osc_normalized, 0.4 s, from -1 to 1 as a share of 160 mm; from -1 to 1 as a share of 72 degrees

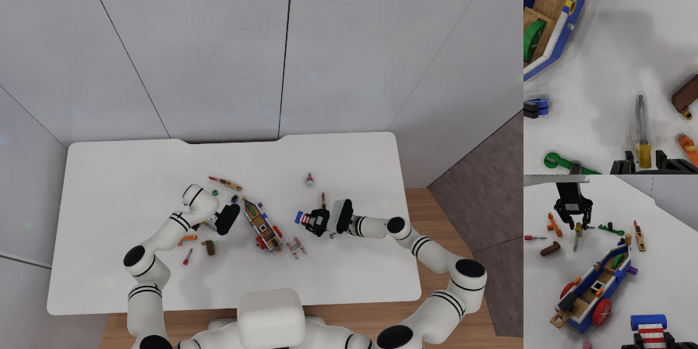R 367 -134 91, 29 65 -70, 91 -41 0, 26. L 391 216 38, 8 14 -99, -86 52 0, 30. Camera 68 22 1350, 34 -1 -94, -3 -100 0

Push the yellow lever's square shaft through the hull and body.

[0.000, 0.000, 0.000, 0.000, 0.000, 0.000, 0.69, -0.006, -0.004, 0.000, -0.004, 0.004, 0.006, 0.16]
